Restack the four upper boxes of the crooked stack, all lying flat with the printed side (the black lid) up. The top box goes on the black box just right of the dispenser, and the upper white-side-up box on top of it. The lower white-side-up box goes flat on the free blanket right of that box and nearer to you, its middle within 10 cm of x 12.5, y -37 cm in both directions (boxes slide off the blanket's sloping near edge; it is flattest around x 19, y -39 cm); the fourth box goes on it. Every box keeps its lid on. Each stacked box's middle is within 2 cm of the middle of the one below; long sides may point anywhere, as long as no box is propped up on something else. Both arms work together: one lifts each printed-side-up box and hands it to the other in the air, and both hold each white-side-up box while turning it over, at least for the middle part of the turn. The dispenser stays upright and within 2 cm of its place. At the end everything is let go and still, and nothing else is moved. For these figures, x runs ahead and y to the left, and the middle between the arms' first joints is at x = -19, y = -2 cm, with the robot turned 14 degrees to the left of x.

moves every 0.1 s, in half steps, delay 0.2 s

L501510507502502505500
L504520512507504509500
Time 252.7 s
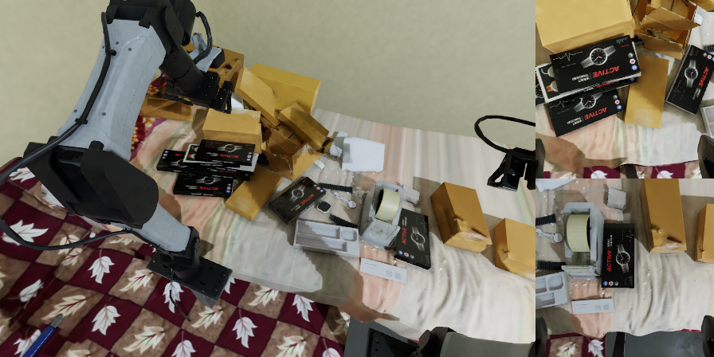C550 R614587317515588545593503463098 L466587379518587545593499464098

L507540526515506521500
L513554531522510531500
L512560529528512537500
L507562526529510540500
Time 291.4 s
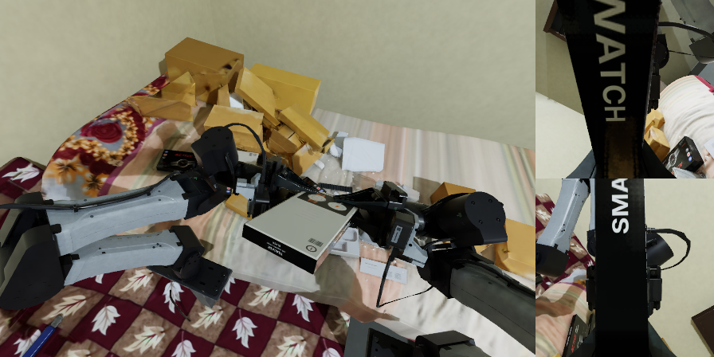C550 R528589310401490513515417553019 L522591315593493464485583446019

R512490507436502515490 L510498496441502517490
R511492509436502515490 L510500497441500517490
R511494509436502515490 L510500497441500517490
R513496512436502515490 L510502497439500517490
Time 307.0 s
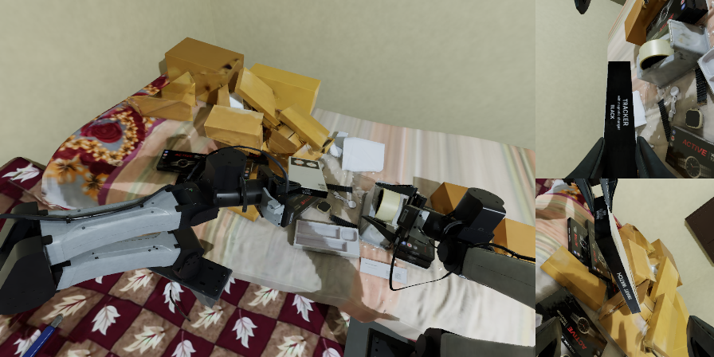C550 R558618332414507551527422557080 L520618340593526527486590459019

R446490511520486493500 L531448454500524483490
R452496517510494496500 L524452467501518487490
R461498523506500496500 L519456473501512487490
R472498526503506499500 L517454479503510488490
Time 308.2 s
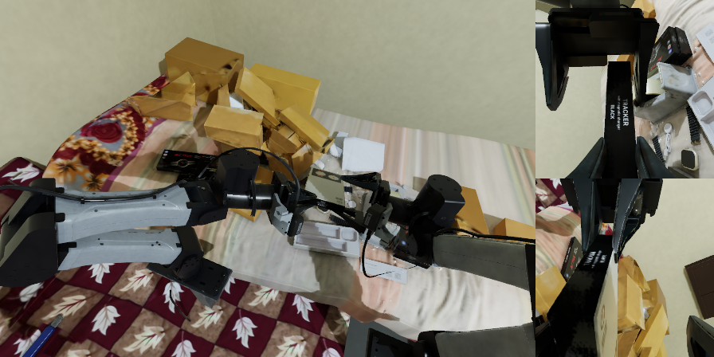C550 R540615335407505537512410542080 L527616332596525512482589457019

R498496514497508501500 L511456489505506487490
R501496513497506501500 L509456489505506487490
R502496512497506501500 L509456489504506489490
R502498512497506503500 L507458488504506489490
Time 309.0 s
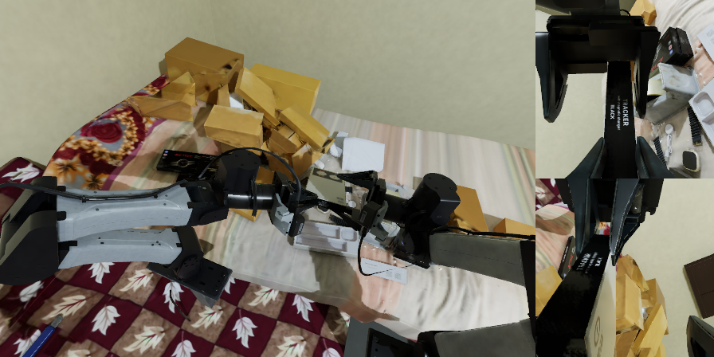C550 R538615336408505538512410541080 L527616331596524512483589458019

R503498508497506501500 L507460488504506489490
R503496510 L507460488504506489490
R503496508 L507460488504506489490
R503496508 L507460488504506489490
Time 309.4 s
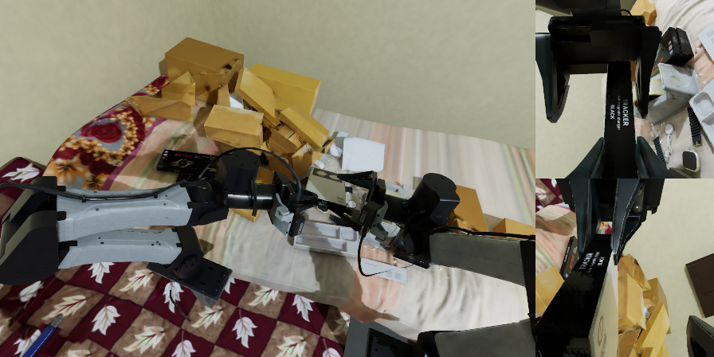C550 R538616336408505538512410542080 L527616331596524512483589458019

R503496508 L507460488504506489490
R503496508 L506462491504504491490
R503496508 L504472495503504493490
R501496507 L501484496
R500498504 L500494496
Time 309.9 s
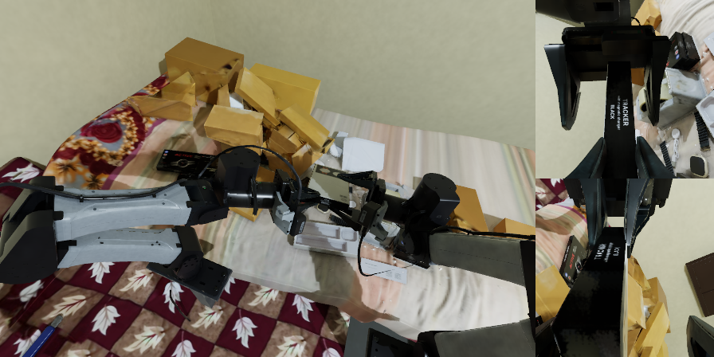C550 R538616336408505538512410542080 L528612331597521511485590459019

L500494496
L500494496
L500494496
L500494496
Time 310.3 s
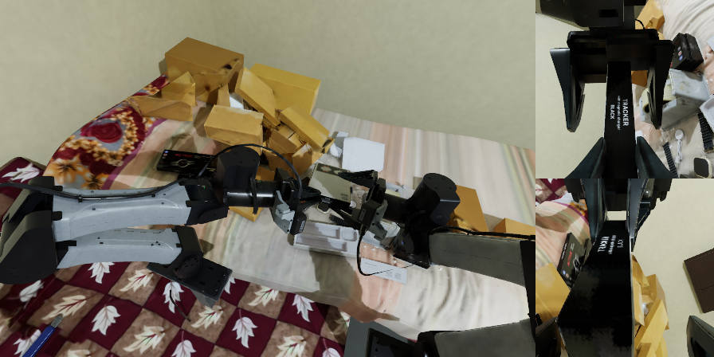C550 R538615337409505540513410542080 L528612331597521511485590460019

L500494496
L501496498
hold
hold
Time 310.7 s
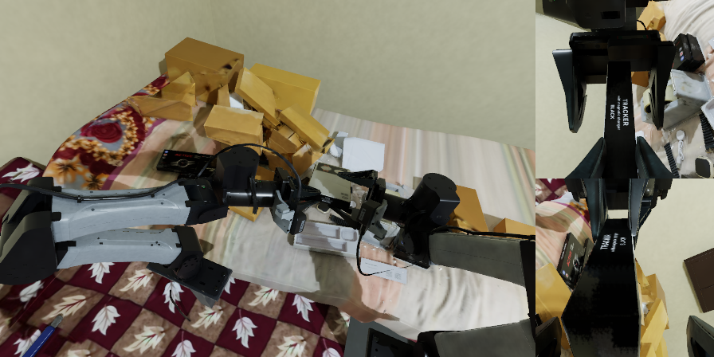C550 R538615337409505540514410542080 L528611331597520511486591460019

hold
hold
hold
hold
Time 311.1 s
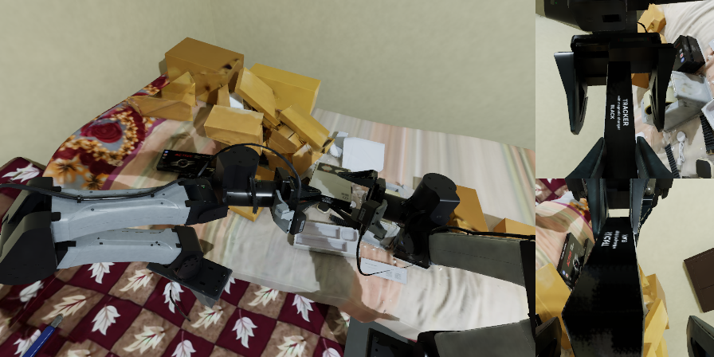C550 R538615337409505540514410542080 L528611330597520510486591460019

hold
hold
hold
R500500500500500500460
R500500500500500500460
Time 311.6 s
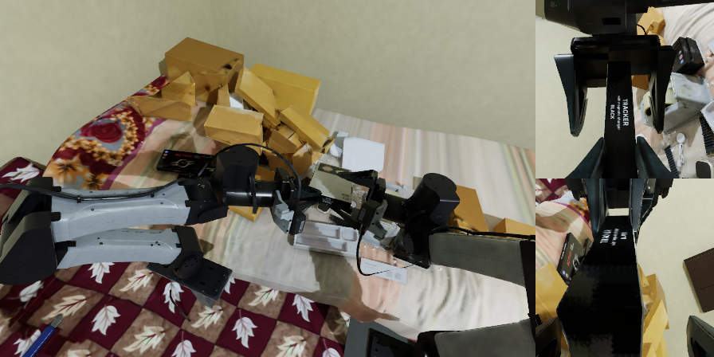C550 R538615337409505540514410542080 L528611330598520510486591460019

R500500500500500500460
R500500500500500500460
R500500500500500500471
R500500500498500499482 L499508497
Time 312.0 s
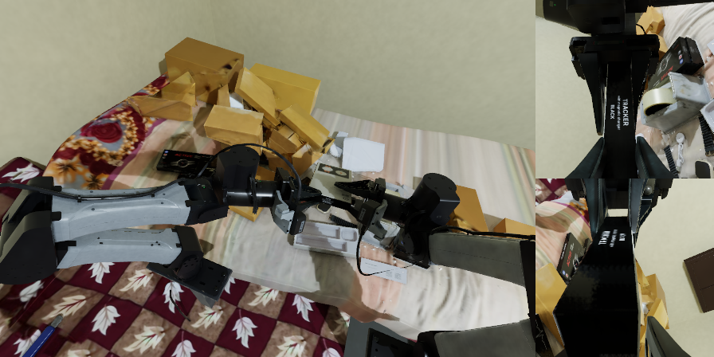C550 R538615337409505540514410542024 L528610330598519510486591460019

R500500500498500499482 L499506497
R500500500500500500482 L498506499
L498506499
L498506499
R500500496496500500490 L497506497497500503490
R499502493493500501490 L498506495492500503490
R497502481481502505490 L495502485481502505490
R492504471468502509490 L492500477471502508490
R490506459457504511490 L489500470459504511490
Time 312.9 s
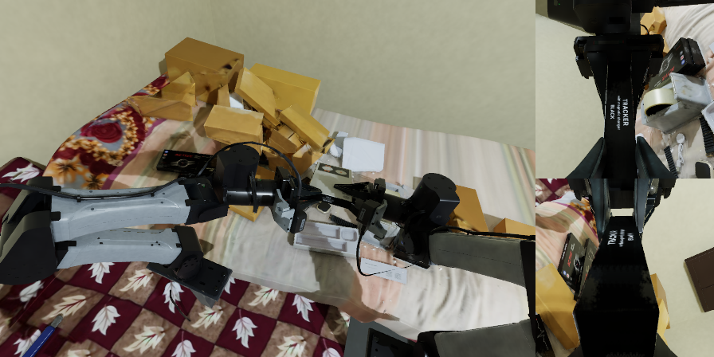C550 R538615337409505540514411544019 L528610330598520510486589457019

R490510455450504512490 L490502466452504513490
R489512452447504513490 L490504466448504511490
R489514452446504515490 L490508466447504513490
R489514452445504514490 L491508468445502514490
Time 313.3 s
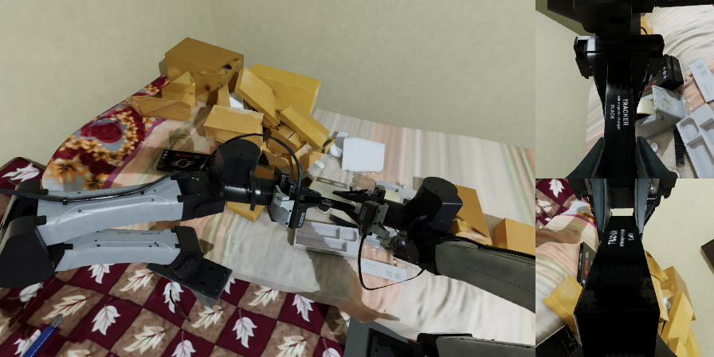C550 R537616331409509540519423561019 L527608326597526503481578440019

R491512453442504515490 L493506469445502514490
R490510455444504516490 L492506471445502514490
R491510458442504515490 L494506472445500514490
R493510458440504515490 L493504474443500514490
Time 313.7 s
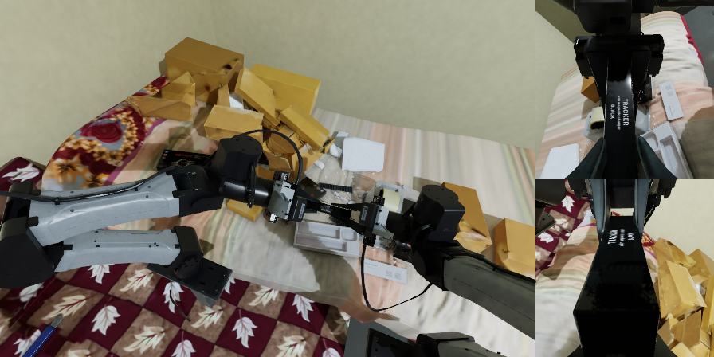C550 R535617324409514539525443579019 L526608321595531494476558422019

R492508460440504515490 L494502476443500514490
R493506463441504517490 L496502477443502514490
R493506463439506517490 L496502477443502514490
R493506463438506516490 L496504477441504513490
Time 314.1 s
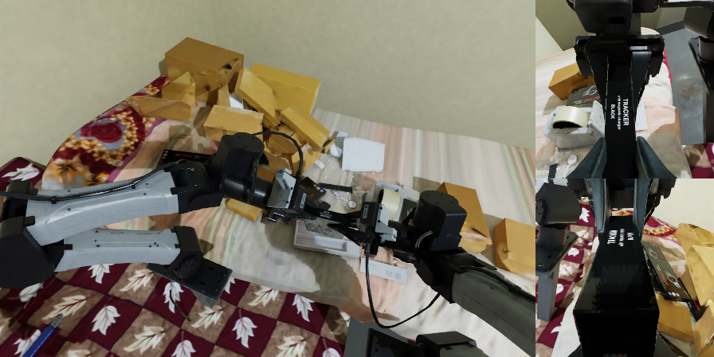C550 R533618317408519535528468591019 L525608317593534484472533410019

R493504463438506516490 L496504477440502515490
R494502467439504517490 L497504480440502515490
R495500470439506517490 L499502482442502515490
R497498471439506517490 L499502482442502515490
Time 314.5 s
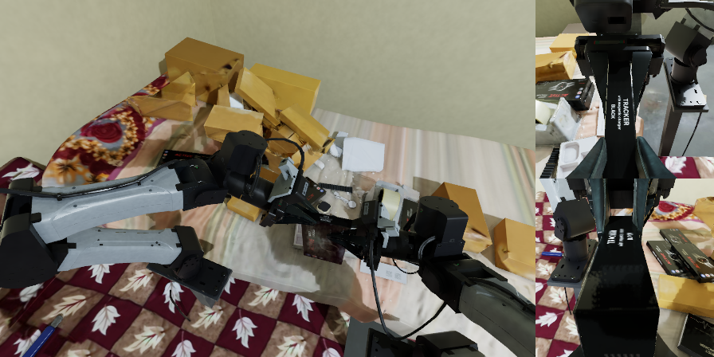C550 R532618311407522531531497595019 L524608314590534473470504405019

R497496471439506517490 L500502483442502515490
R495496474439506517490 L500504485442502515490
R495494474439506517490 L501508487441502517490
R494492476439504517490 L501512487441502519490
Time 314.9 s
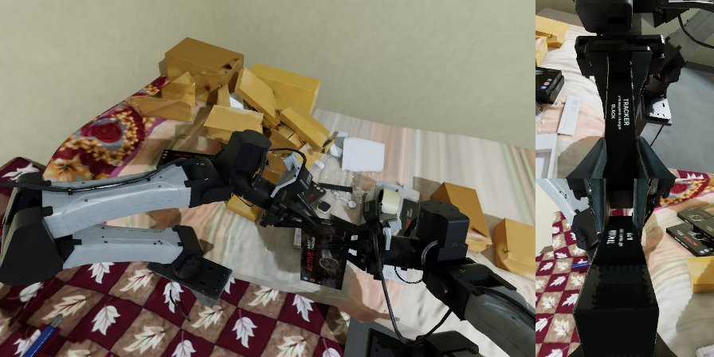C550 R531618306406523526531526591019 L524608312587531462469475408019

R494492476439504517490 L499516487439500518490
R495492474439504517490 L498520488440500521490
R495492474439504518490 L497520490439500523490
R499494476439504518490 L497524490440500525490
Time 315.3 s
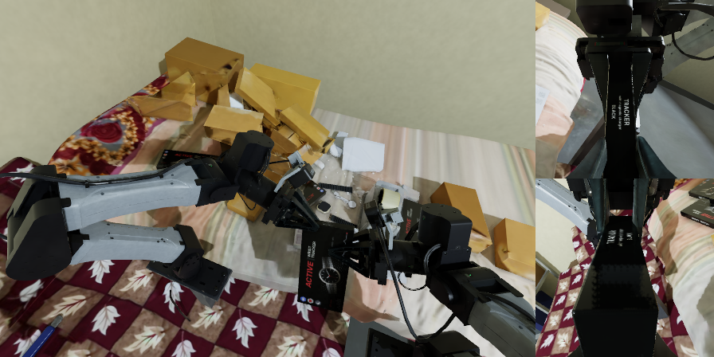C550 R531617302405522521530553579019 L525608310585525453471448420019

R501500477436504520490 L497530490439500529490
R501502477436504520490 L498534488438500531490
R503502477438504520490 L496534490438500531490
R505502478444502516490 L492532493447500530540
